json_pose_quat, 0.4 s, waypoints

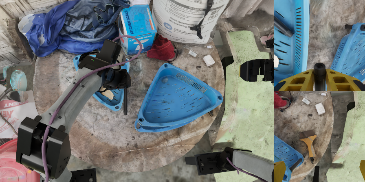R 277 -362 302, 46 -2 -89, -4 -100 0, 94. L 340 60 119, 8 -45 -89, -12 -89 43, 15. Camera 65 92 832, 32 -10 -94, -12 -99 7
{"right": {"position": [0.277, -0.362, 0.302], "rotation": [0.006, 0.971, -0.018, 0.238], "gripper": 0.094}, "left": {"position": [0.340, 0.060, 0.119], "rotation": [0.227, 0.971, -0.050, 0.053], "gripper": 0.015}}

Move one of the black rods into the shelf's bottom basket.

{"left": {"position": [0.326, 0.024, 0.126], "rotation": [0.408, 0.906, -0.077, 0.083], "gripper": 0.008}}
